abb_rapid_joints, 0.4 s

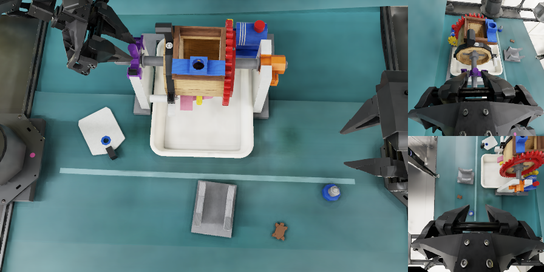R joints 10 -43 41 -7 57 9, -19 -216 252, 2 56 -83, 100 1 3, 45. L joints 53 -16 43 -63 48 89, 181 159 192, -6 -79 -62, -100 1 8, 32. Camera -176 0 785, 30 2 -95, 3 -100 -1
T_ROB_R: MoveAbsJ [9.6,-42.9,41.3,-6.6,57.3,9.2], vmax, fine, tool0;
T_ROB_R: g_MoveTo 45.1;
T_ROB_L: MoveAbsJ [52.9,-16.4,43.2,-62.8,48.4,89.2], vmax, fine, tool0;
T_ROB_L: g_MoveTo 31.7;

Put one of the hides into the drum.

T_ROB_R: MoveAbsJ [16.9,-23.7,32.2,-8.1,61.8,-5.5], vmax, fine, tool0;
T_ROB_R: g_MoveTo 37.5;
T_ROB_L: MoveAbsJ [46.9,-26.4,38.9,-45.1,58.3,64.7], vmax, fine, tool0;
T_ROB_L: g_MoveTo 32.2;
